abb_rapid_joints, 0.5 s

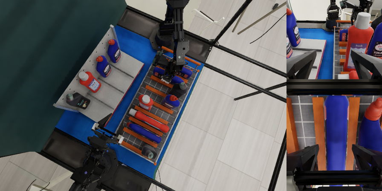R joints 31 -4 27 -8 72 123, -128 -194 124, 16 0 -99, -1 -100 0, 62. L joints -1 -56 69 -1 -7 -1, -1 183 270, 0 -99 -11, -100 0 2, 63. Camera -139 164 1029, 9 -19 -98, -90 -44 0
T_ROB_R: MoveAbsJ [30.7,-3.7,26.6,-8.0,72.1,123.4], vmax, fine, tool0;
T_ROB_R: g_MoveTo 62.2;
T_ROB_L: MoveAbsJ [-0.7,-56.0,69.0,-0.7,-7.1,-0.6], vmax, fine, tool0;
T_ROB_L: g_MoveTo 62.8;

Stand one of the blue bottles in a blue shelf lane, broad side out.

T_ROB_R: MoveAbsJ [30.4,-2.7,28.5,-7.6,69.1,123.3], vmax, fine, tool0;
